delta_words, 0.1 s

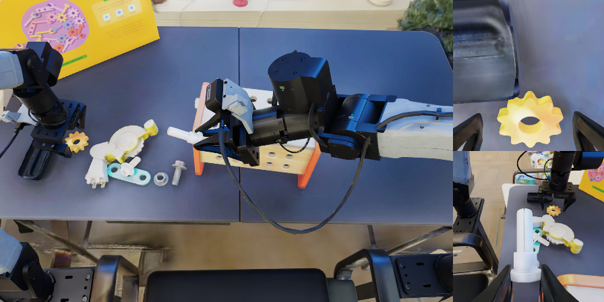R -34 457 272, -92 40 3, 3 0 100, 25. L -357 653 383, 0 100 -1, 17 1 99, 78. Camera 670, 1 88 48, 100 -1 0

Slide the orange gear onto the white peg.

R close 25 L right 4 down 5 near 1 tipaway 0
